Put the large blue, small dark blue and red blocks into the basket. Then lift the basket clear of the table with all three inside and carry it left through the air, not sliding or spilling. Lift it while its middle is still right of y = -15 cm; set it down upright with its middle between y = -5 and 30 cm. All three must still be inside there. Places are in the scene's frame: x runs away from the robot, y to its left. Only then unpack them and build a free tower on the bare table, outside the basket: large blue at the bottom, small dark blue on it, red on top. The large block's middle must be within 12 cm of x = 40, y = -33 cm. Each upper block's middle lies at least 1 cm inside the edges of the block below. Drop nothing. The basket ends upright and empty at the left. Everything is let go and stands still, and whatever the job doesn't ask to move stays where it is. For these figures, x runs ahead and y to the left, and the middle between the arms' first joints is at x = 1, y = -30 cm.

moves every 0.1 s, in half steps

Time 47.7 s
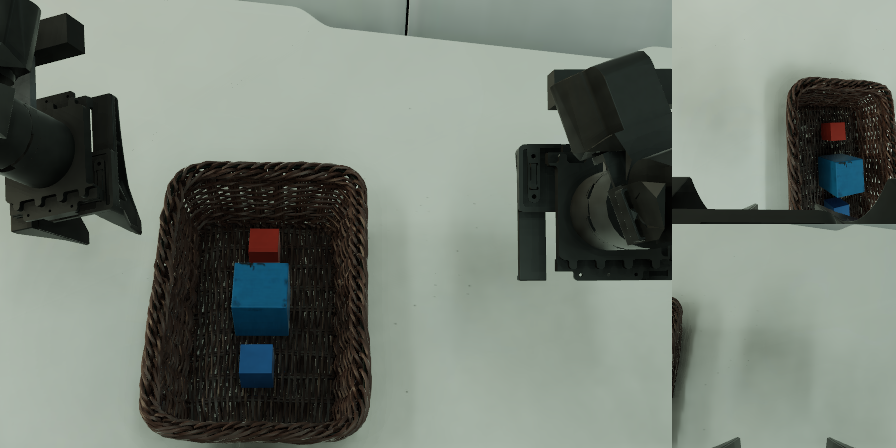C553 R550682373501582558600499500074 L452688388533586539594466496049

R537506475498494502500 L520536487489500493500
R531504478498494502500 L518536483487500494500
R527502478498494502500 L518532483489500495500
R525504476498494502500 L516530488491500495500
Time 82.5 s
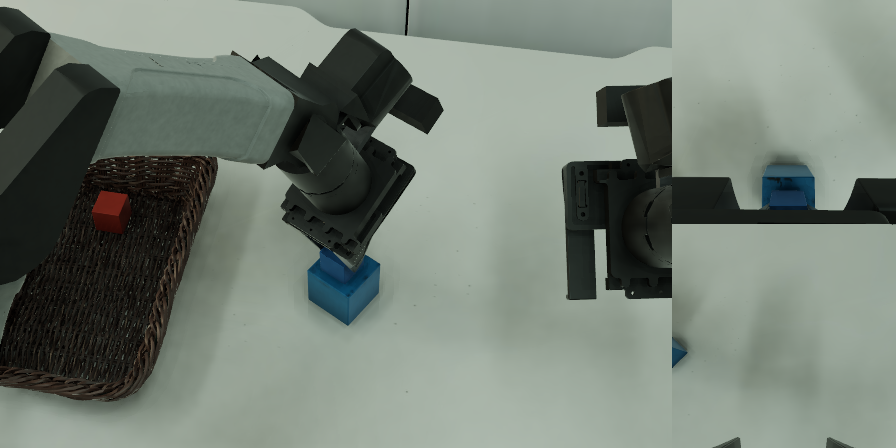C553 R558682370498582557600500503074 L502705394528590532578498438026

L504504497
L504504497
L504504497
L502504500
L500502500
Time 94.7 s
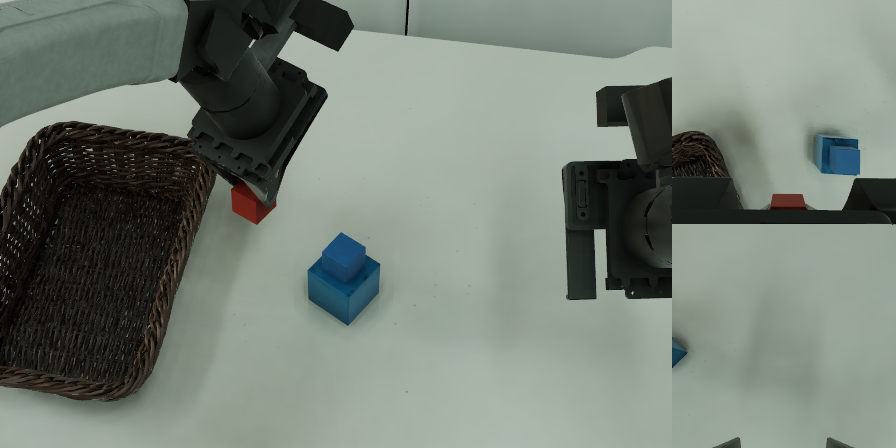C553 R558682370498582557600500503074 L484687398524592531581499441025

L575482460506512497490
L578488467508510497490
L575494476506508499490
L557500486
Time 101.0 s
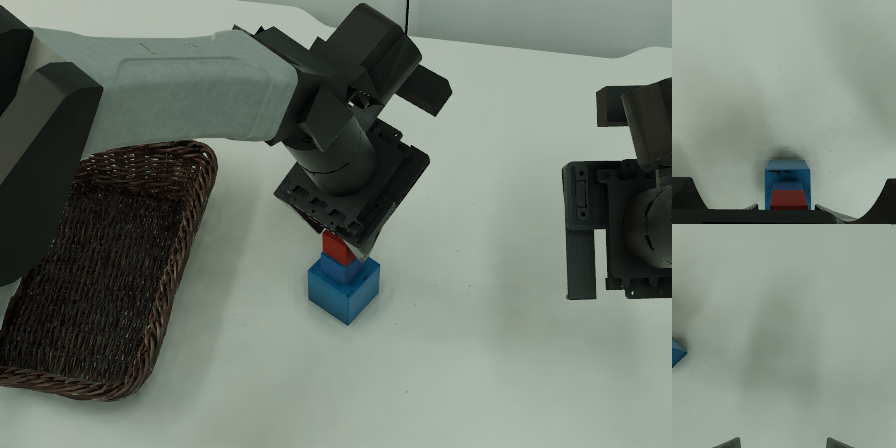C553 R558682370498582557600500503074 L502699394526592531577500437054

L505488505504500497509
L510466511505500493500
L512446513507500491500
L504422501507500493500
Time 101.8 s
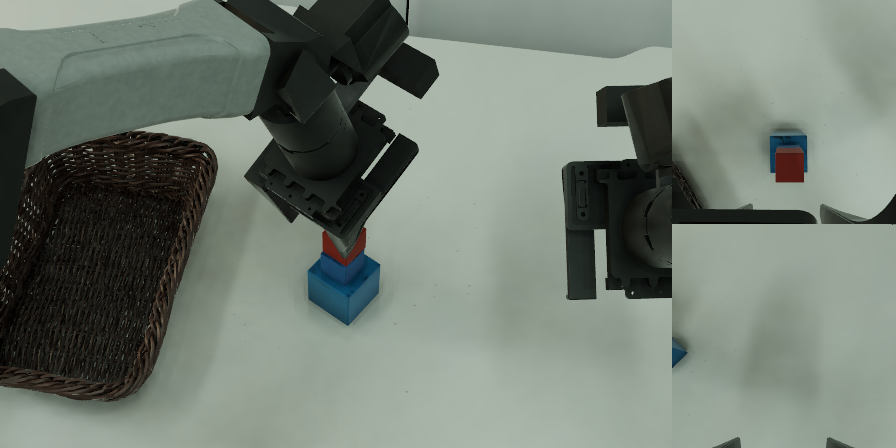C553 R558682370498582557600500503074 L497687388523593528577500436058

L511434507511500488500
L512460511509500491500
L510466511507500493500
L510466511507500493500
L510468511507500493500
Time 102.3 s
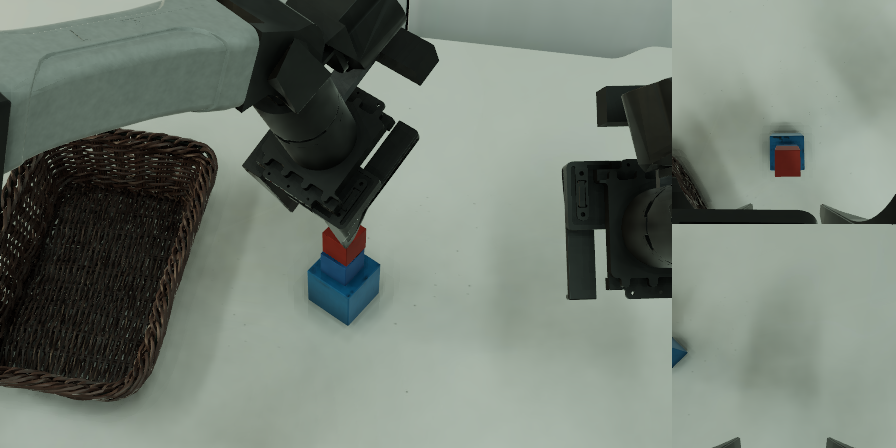C553 R558682370498582557600500503074 L497684388525592530577500436058

L509470509507500493500
L505474507505500495500
L505482505
L502492502
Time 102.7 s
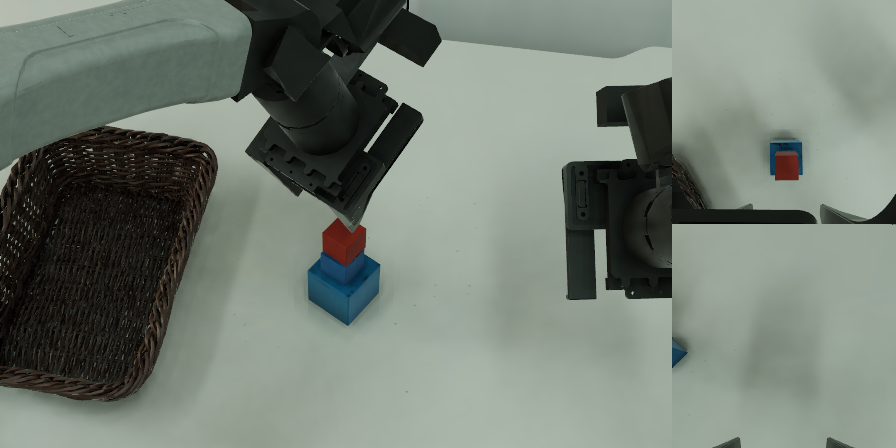C553 R558682370498582557600500503074 L498680389527591533577500436058

hold
L498502498
hold
hold
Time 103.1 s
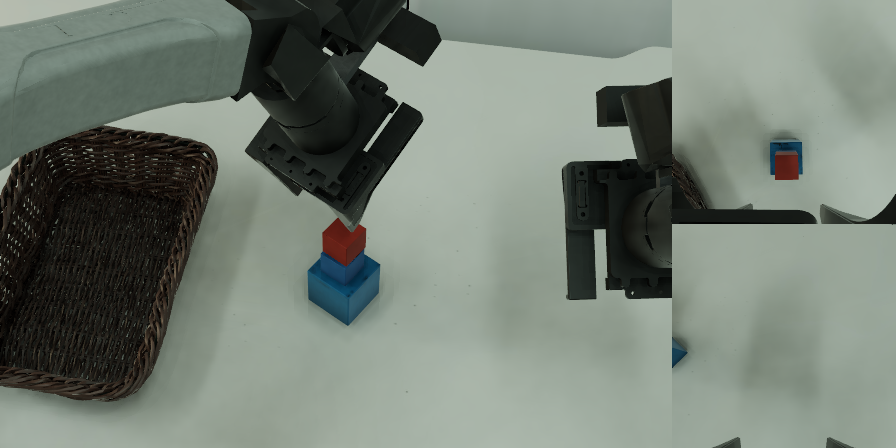C553 R558682370498582557600500503074 L498680389527591532577500436058

hold
hold
hold
hold
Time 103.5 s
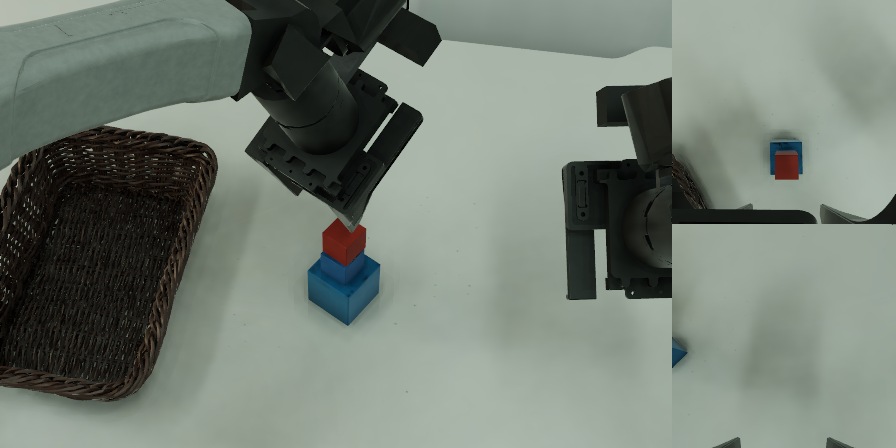C553 R558682370498582557600500503074 L498680389527591532577500436058

hold
hold
hold
hold
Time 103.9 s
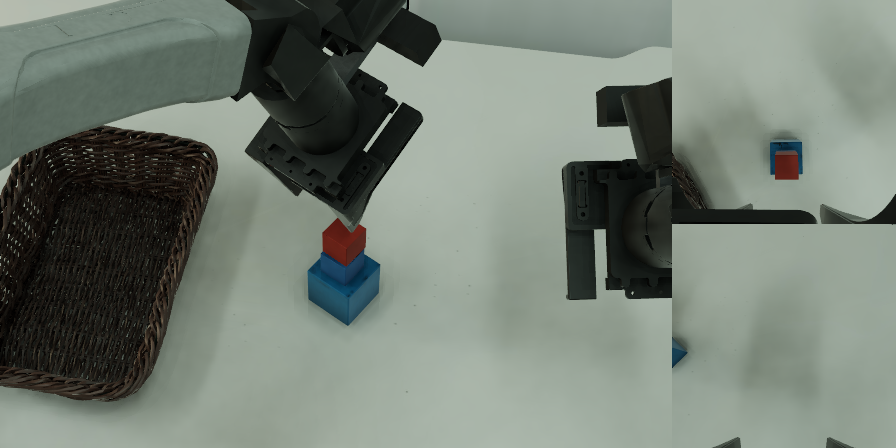C553 R558682370498582557600500503074 L498680389527591532577500436058

hold
hold
hold
hold
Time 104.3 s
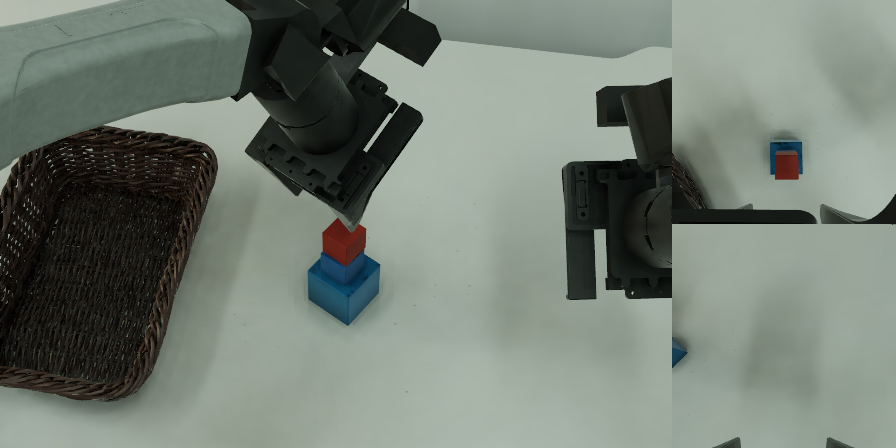C553 R558682370498582557600500503074 L498680389527591532577500436058

done
